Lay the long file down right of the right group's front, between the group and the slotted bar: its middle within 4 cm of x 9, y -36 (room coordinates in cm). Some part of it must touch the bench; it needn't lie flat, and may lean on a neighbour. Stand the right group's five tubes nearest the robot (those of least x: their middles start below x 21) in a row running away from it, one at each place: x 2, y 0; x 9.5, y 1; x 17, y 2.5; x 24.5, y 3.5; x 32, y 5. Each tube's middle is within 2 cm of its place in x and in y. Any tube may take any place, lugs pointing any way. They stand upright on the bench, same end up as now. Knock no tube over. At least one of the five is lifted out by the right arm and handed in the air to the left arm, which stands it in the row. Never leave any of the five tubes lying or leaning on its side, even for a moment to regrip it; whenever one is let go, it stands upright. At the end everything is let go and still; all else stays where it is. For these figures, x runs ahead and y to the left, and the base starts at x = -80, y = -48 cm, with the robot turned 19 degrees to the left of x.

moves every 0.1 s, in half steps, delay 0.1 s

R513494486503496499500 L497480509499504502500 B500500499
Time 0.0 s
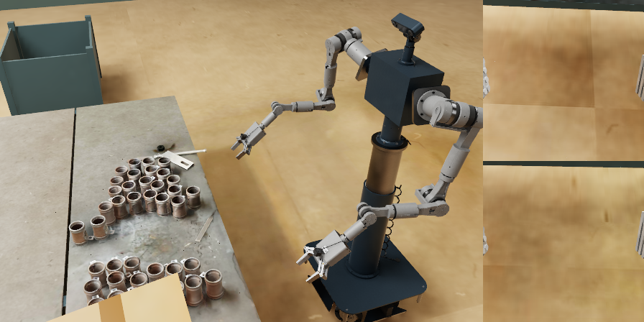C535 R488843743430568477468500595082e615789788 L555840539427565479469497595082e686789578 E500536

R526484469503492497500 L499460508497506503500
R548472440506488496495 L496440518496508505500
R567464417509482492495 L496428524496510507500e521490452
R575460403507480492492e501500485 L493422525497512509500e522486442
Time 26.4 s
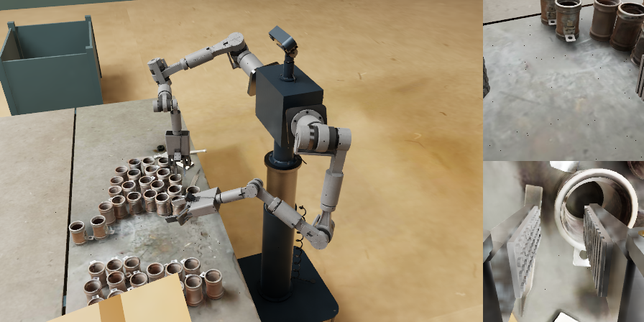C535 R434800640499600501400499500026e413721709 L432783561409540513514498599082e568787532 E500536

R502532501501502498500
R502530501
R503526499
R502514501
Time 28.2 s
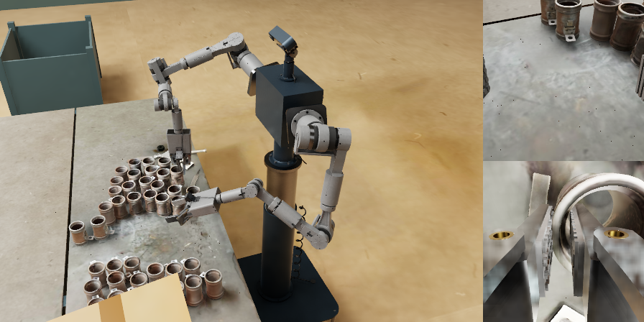C535 R436788643500600501400500493009e412716709 L432783560410541512513499599082e568786531 E500536

R493406489499480502492e497454484
R492446468499462502492e507476468 L502502518
R493478447498444499492 L507504534501502503500
R492496438500436500492 L516508569501508503500e513500505
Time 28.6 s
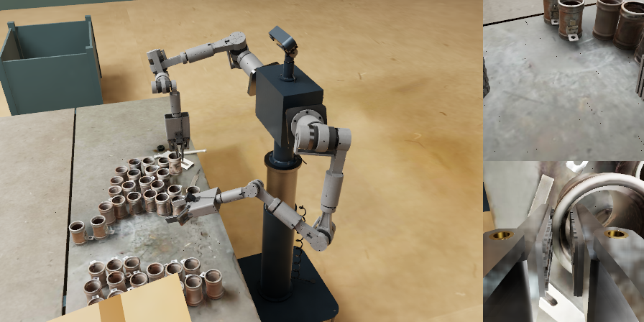C535 R434778636500600501408500460009e413708703 L433783565409539514515500599082e569786532 E500536

R489498430500432500492 L525514592501510503500e515500512
R490500426500430500492 L527512605501510504500
R490500426500430500492 L527516603501510504500
R492500427500432500492 L529516605502510505500e514500522
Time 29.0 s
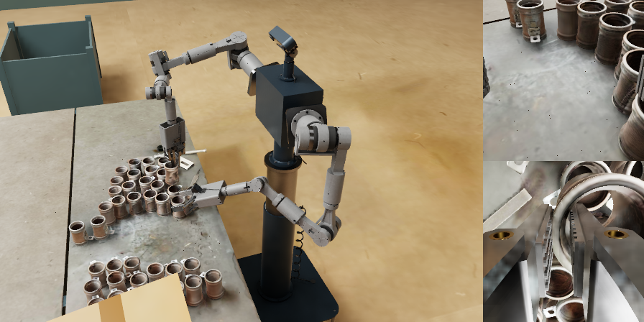C535 R431779621500600501442501418009e418705691 L437785586409536520521500598082e572787539 E500536

R491500429500434500492 L529516604503510503500e507500511
R493500449500450500492e528498457 L522512576501510503500
R496500463500468500492e521502469 L516508552502506501500
R502500482498486499492 L508506524
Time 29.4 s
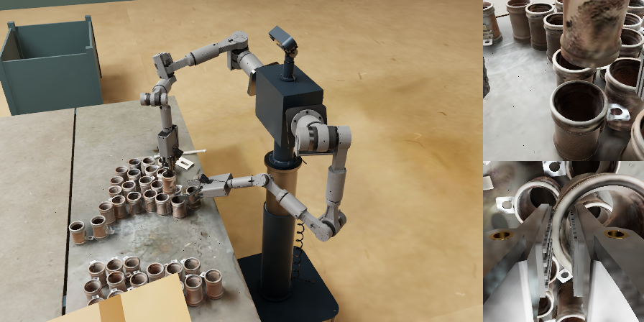C535 R430779611499600501472501404009e423704683 L441787600409534525526500596082e574787543 E500536

R502498494 L505504510e489498477
L503504503e488498473
L504502501
L504502501
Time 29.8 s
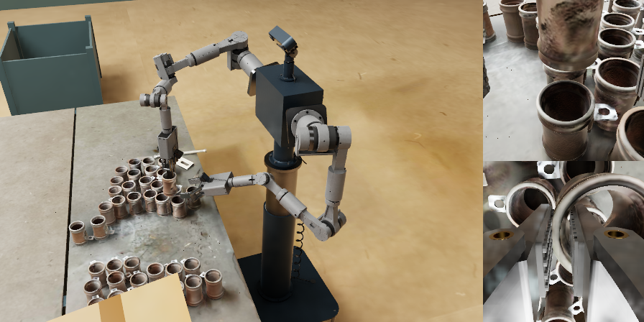C535 R430779610499600500473500404009e424704682 L441787600409534525526499597082e573787543 E500536

L504504501
hold
hold
hold
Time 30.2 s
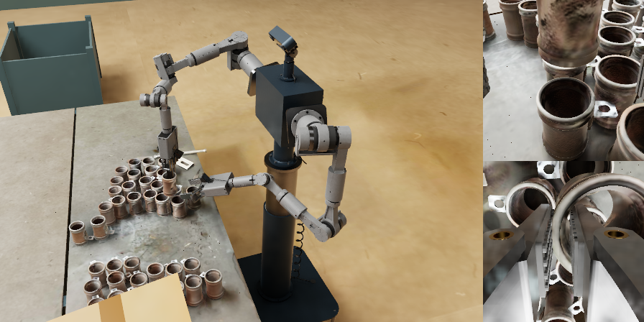C535 R430779610499600500473500404009e424704682 L442787600409534525526499596082e573787542 E500536

hold
hold
L483498505
L468498512
L444496520
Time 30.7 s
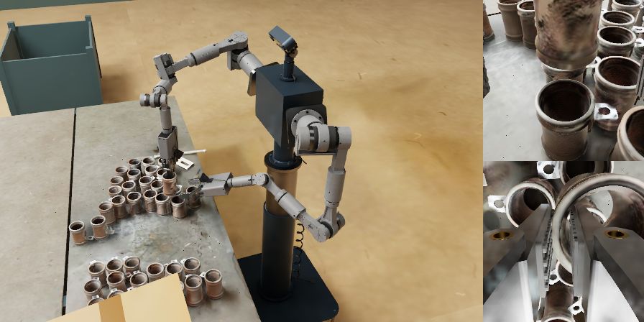C535 R430779610499600500473500404009e424704682 L439788601409534525527500596082e567787541 E500536

L427496527e395498484
L437492522e400494471
L451490519496502505500
L474496508499500504460
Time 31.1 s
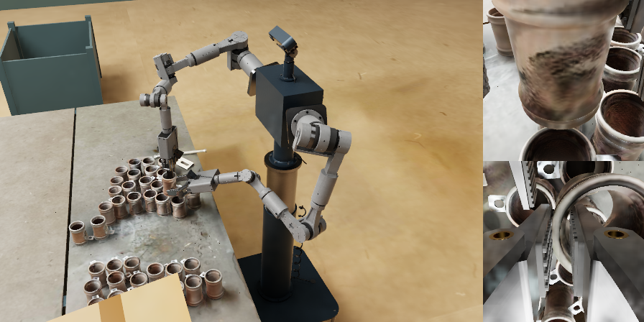C535 R430779611499600500473500404009e424704682 L425787606409534525527500596078e553787540 E500536

L495500502500500500460e486496491
L500500500500502500460e491498488
L499496502500502500460
L500500500500500500460
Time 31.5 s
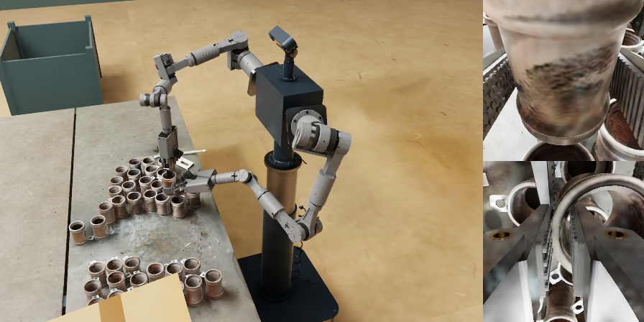C535 R430779611500600500472500404009e424704682 L425788606409534525527499596055e550787539 E500536

L500498500500500500460
hold
hold
hold
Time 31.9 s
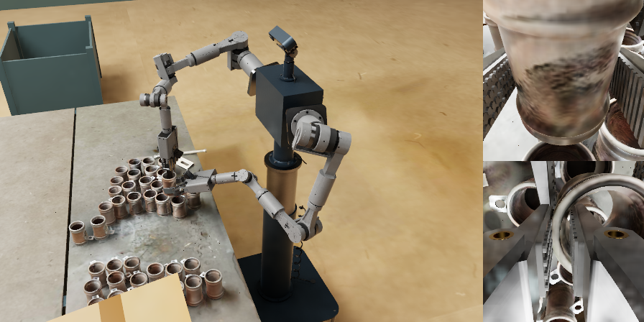C535 R430779611500600500472500404009e424704682 L425788606410534525527499596055e550787539 E500536

hold
R500500500500500500516
R500498500500500500516
R500480500500500500515
R500462500500500500505 Le475490470
R494446511500504500500 L487500483500494500490e466488465
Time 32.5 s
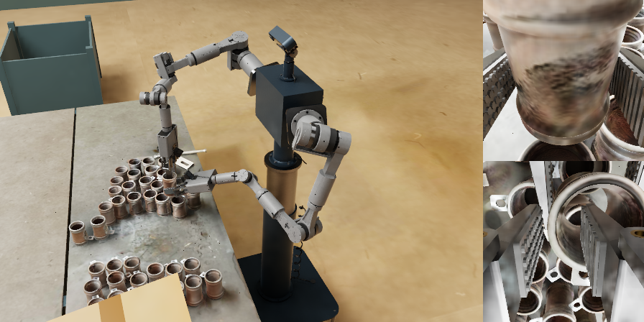C535 R430773611500600500472500404023e422701684 L425788605410535524526499597055e548786538 E500536

R489436524500508500500 L472498465497490501490
R473460558500522500507 L450500431500482500490
R458488589499536502507 L431498408500474500490
R448504609502542501511 L423496394500470500490e447484481
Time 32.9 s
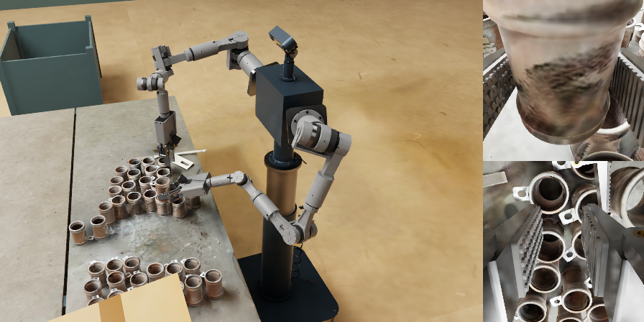C535 R425766621499600500457499410027e417699692 L416789592407535512514501599055e543785535 E500536

R448504611500542500507e455526603 L424494397502470501490e440480477
R447504617500544500510e458528610 L421494395501470503490
R448506615500544500507 L421498393501470503490
R448506615502542501510 L424520398499466502490
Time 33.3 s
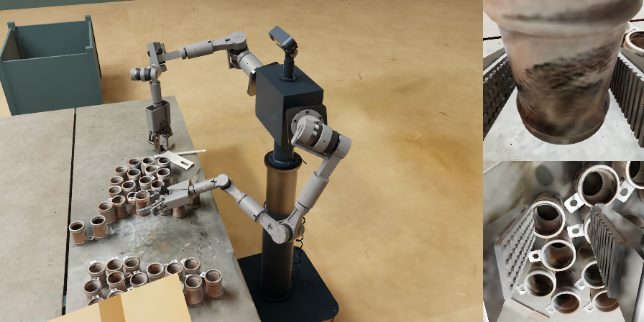C535 R415767645499600500431499428037e409702714 L400790570407535492492500600055e533782534 E500536

R448506617502544501507 L427540402499462502490e436478513
R449504613500544500510 L446572430500478500490e457480491
R450504610500542500507 L460594452
R462504582500530500507e502508579 L479586469
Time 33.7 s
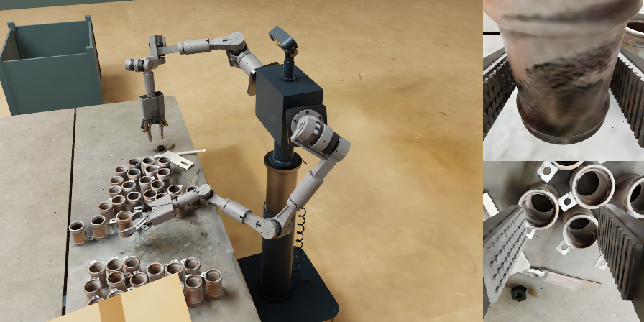C535 R404768671499600501410500456046e406703737 L387807555409535478477500597055e525779535 E500536

R476504555502520501500e503510550 L493566483
R491502525500510500500 L496542492
R497500508 L498528493e488490487
L497508497e486490485
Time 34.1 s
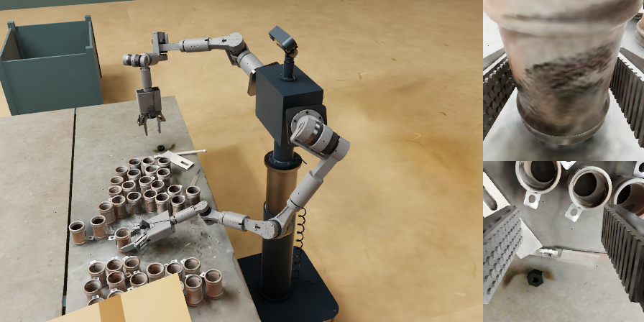C535 R402768676499600501407500462048e406704745 L387816554409535477475500597055e525779535 E500536

L495494496
L498494495
L498494493
L498494493
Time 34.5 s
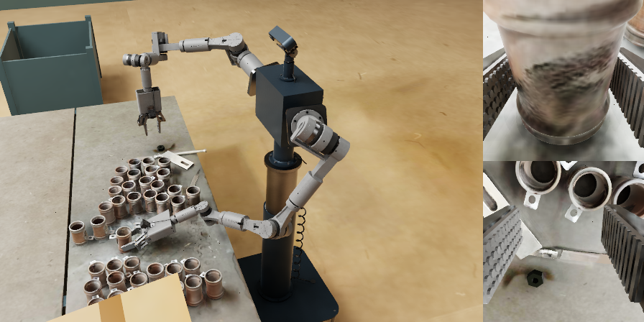C535 R402768676499600501407500462048e406704745 L387816555409535478477500597055e524778534 E500536

L499498496
hold
hold
hold
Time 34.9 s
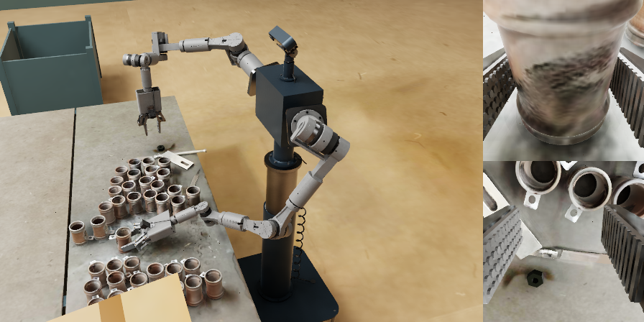C535 R402768676499600501407500462048e406704745 L387816555409535478476500597055e524778534 E500536

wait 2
L500500500500500500526
L502498501502500501526
L521492505501500496525
L541488510503500492511
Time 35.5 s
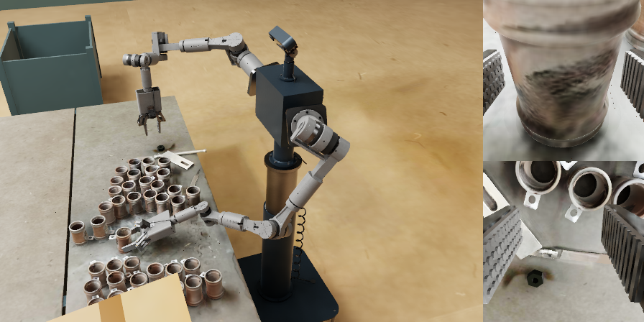C535 R402768676499600501407500462048e406704745 L389814556409536478476500597078e525778532 E500536

L564464516507498479494e515500476
L580438520510498465492e494492475
L568406528514502454476
L558394529517502445482
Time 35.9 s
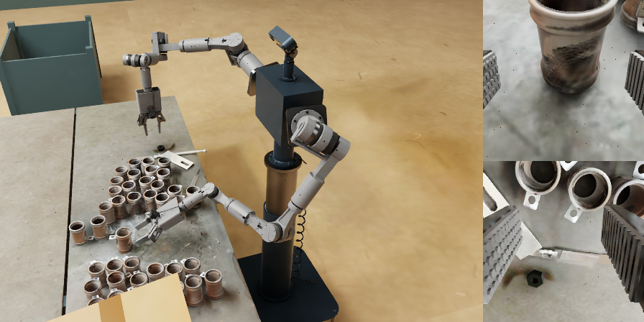C535 R402768676499600501408500462048e406704745 L405805557423560478474502597064e520775532 E500536

L539408563521500446480
L532442594519500445493
L527472620518502443487e376402581
L523490631518500443492e392394582
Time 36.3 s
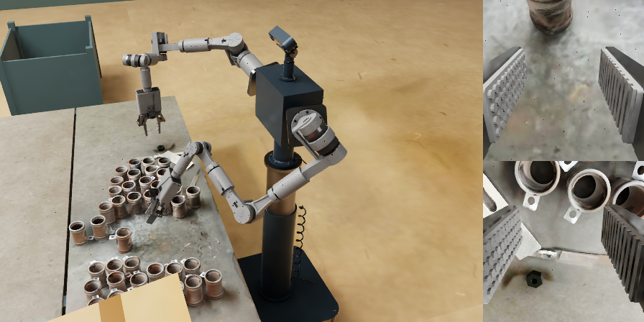C535 R402768676499600501408500462048e406704744 L414794573457590489474499596040e498760545 E500536

L523494631515500446488
L524496630515500446493
L518498598513500458492e448400568
L510494567509500474500e464420540
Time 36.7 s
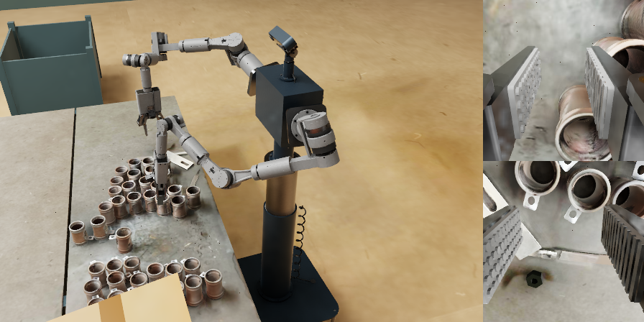C535 R402768676499600501408500462048e406704745 L420794599494600500474499597027e483741561 E500536

L503494527502500488500
L500496506
hold
hold
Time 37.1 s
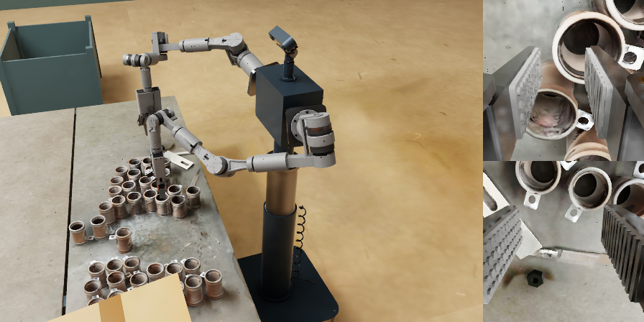C535 R402768676499600501407500462048e406704745 L420794602500600501473499596027e479734565 E500536

hold
L498512499
L497524497
L498530495
L499532496e498500487
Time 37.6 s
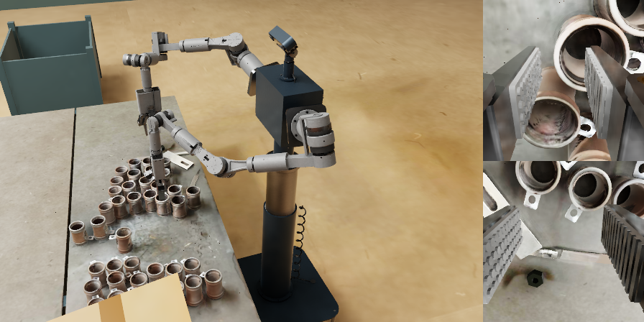C535 R402768676499600501407500462048e406704745 L419798601499600501473499596027e479734564 E500536

L501532498e497498484
L500532494
L499528496
L500526500
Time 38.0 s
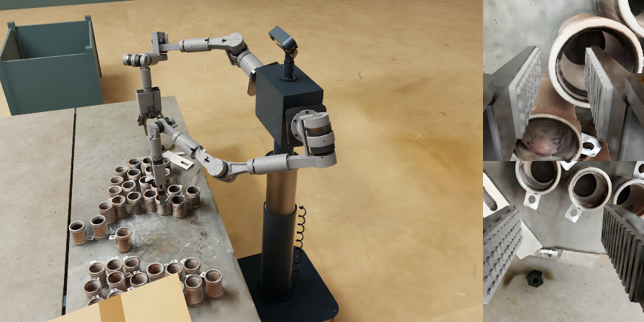C535 R402768676499600501407500462048e406704745 L419804602499600501474499596027e480736563 E500536

L500514500
L502504501e496492492
Le494490492
L499500496
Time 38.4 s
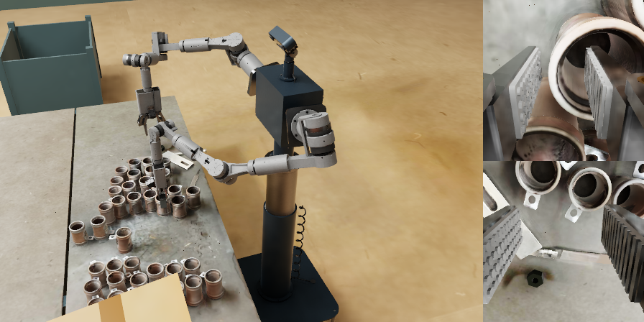C535 R402768676499600501407500462048e406704745 L420807602500600500475500597027e480736562 E500536

hold
hold
hold
L500500500500502500473
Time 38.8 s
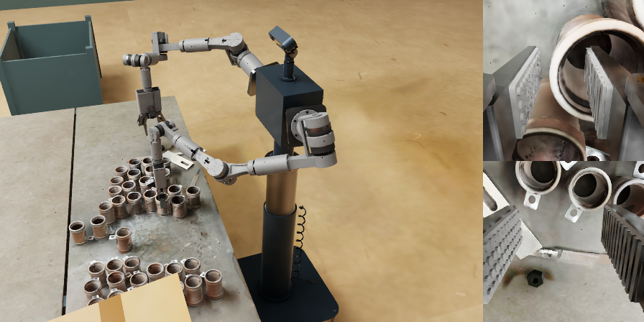C535 R402768676499600501407500462048e406704745 L420807602500600500474499597021e480736562 E500536

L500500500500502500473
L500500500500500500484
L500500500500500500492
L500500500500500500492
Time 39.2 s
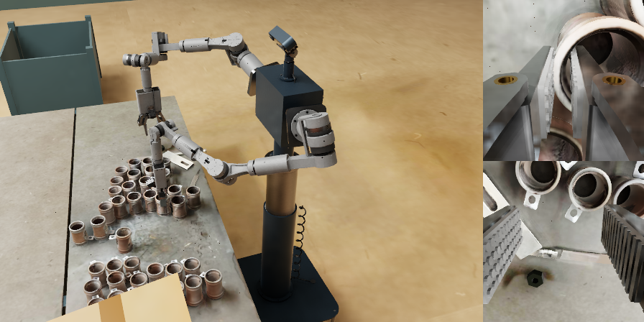C535 R402768676499600501407500462048e406704745 L420807602500600501474499597009e480735562 E500536

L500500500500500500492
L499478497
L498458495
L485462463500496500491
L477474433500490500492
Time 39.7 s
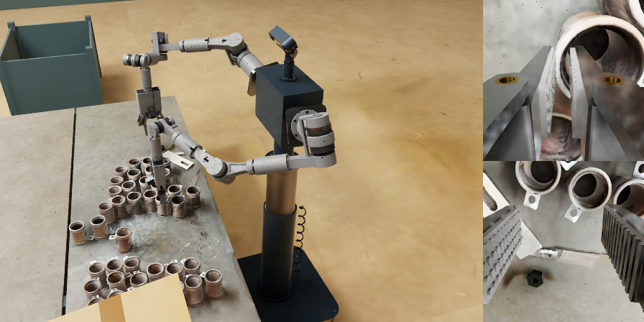C535 R402768676499600501407500462048e406704745 L419801599500600501474499597005e479734558 E500536

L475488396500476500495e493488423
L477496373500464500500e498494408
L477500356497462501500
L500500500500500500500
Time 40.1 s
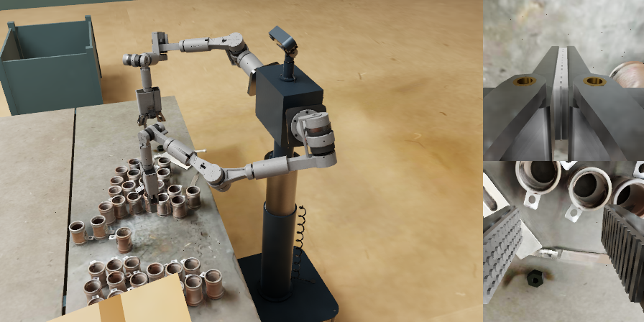C535 R402768676499600501407500462048e406704745 L413799575499600500453500588000e477731547 E500536

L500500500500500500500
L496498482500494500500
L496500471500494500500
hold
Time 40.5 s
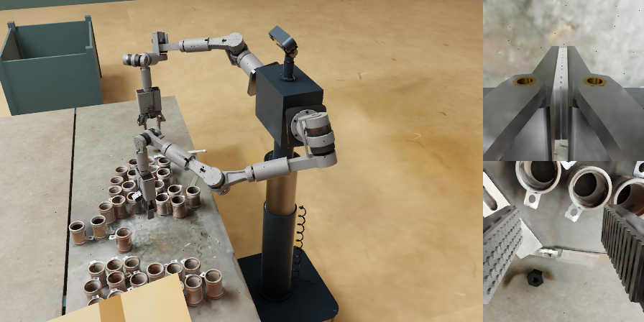C535 R402768676499600501407500462048e406704745 L413799573500600500453500588000e478731543 E500536

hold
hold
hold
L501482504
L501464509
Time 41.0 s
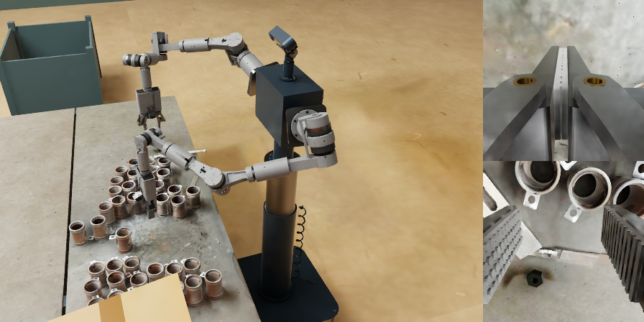C535 R402768676499600501407500462048e406704745 L414797574500600500453500588000e478731544 E500536

L509472541500502500514
L516486574500504500510
L524498600500506500522
L527502614500506500515
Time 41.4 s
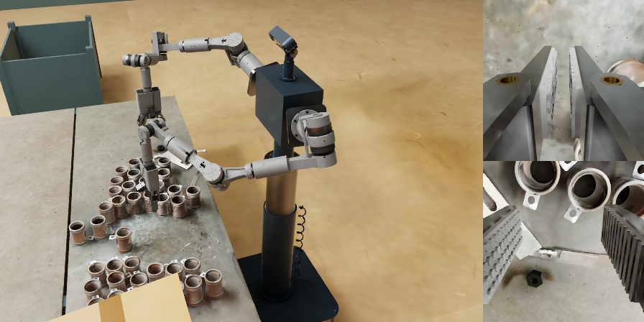C535 R402768676499600501408500462048e406704745 L417794587500600500454500589012e477730550 E500536

L523502589500506500516
L515500559500504500508
L509502529500502500505e495486507
L502500507e496486494
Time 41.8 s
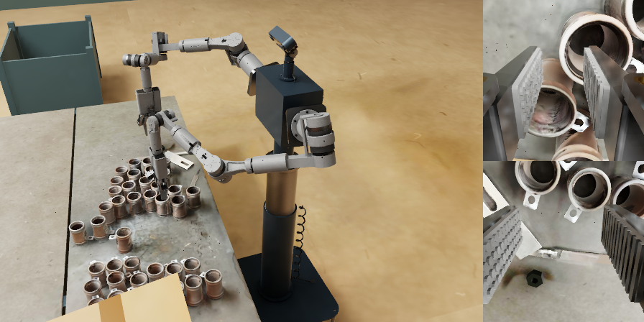C535 R402768676499600501407500462048e406704745 L422795602501600501458499591025e477730558 E500536

hold
hold
hold
L498512499
L494522498
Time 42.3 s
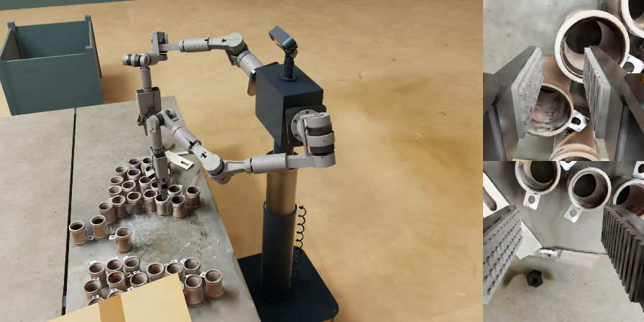C535 R402768676499600501407500462048e406704745 L421795601500600500457500591025e477729558 E500536

L494528498
L499532497
L501532498e500500494
L502530501e498496493
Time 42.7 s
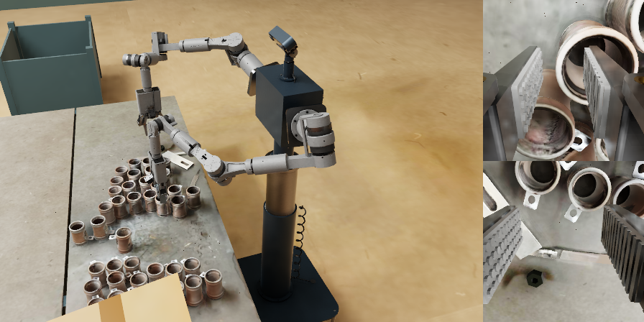C535 R402768676499600501407500462048e406704745 L420802601500600501458499591025e477730558 E500536

L499526496
L499524497
L501514498
L503504499
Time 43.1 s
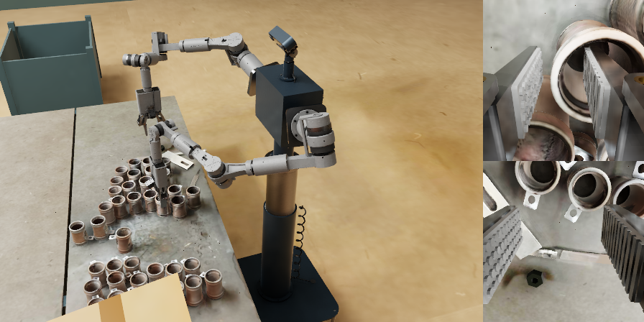C535 R402768676499600501407500462048e406704745 L420806600500600500457500590025e478731557 E500536

hold
hold
hold
L500500500500502500474
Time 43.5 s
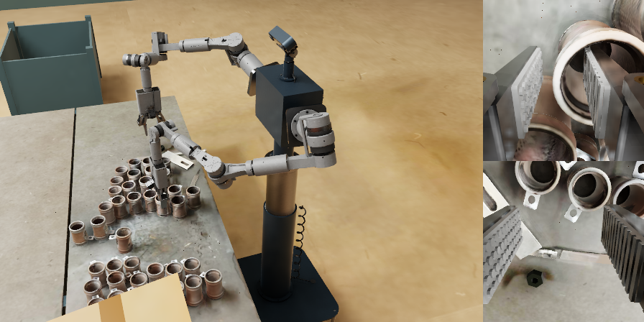C535 R402768676499600501407500462048e406704745 L420806600500600500457500590025e478731557 E500536

L500500500500502500474
L500500500500500500483
L500500500500500500492
L500500500500500500492
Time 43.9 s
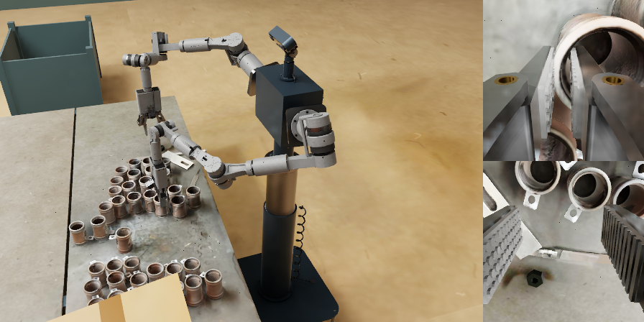C535 R402768676499600501407500462048e406704745 L419806600500600500458500591009e477731557 E500536

L500500500500500500492
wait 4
L500482500
L498464499
L489464471500496500492
L480468442500492500492
